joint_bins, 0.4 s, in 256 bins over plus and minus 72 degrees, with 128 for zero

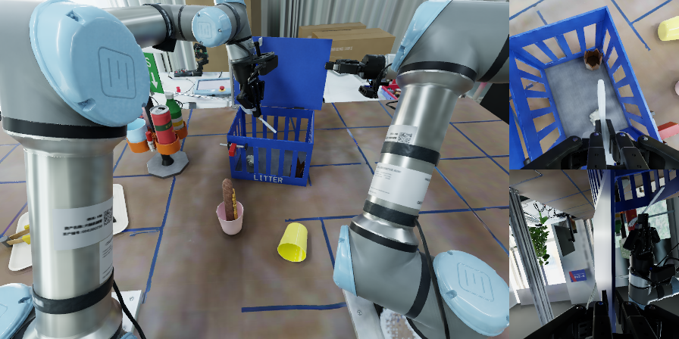R joints 61 -51 62 -8 -21 8, 675 -305 331, 15 99 2, -97 14 20, 13. L joints -112 -121 -67 -86 76 102, 570 -68 231, -15 -21 -97, -83 55 1, 6. Camera -144 -25 651, 73 -3 -68, -6 -100 -2

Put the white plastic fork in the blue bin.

128 128 128 128 128 128 39 128 128 128 128 128 128 0
